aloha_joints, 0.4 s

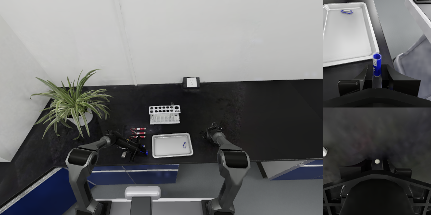R joints -3 112 -64 -16 37 51, 379 -358 15, 20 -18 -96, 68 73 0, 18. L joints -11 116 -61 -60 61 -52, 295 72 46, -16 -74 -65, -99 16 6, 12. Camera -56 -58 921, 63 2 -77, 0 -100 -3
[-0.188, 2.033, -1.066, -1.050, 1.072, -0.910, 0.14, -0.055, 1.954, -1.109, -0.278, 0.643, 0.892, 0.22]

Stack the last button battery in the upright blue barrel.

[-0.188, 2.033, -1.066, -1.050, 1.072, -0.910, 0.00, -0.054, 1.972, -1.113, -0.269, 0.650, 0.884, 0.04]
